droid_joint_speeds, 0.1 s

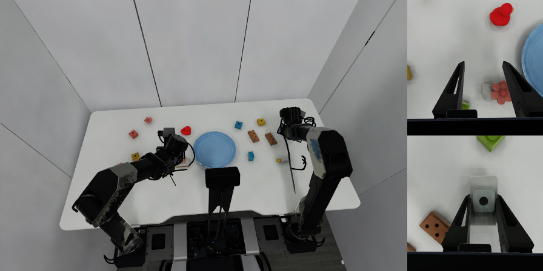R joints 1 108 -62 10 -21 29, 399 -385 45, 52 -36 -78, -56 -83 1, 31. L joints -43 95 -54 6 31 -27, 328 151 103, 77 0 -64, -3 -100 -4, 53. Camera -151 44 878, 56 -3 -83, -7 -100 -1

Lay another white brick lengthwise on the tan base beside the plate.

[0.02, -0.06, 0.08, -0.10, 0.10, -0.13, 0.81, 0.14, 0.11, 0.00, -0.19, 0.02, 0.02, 0.43]
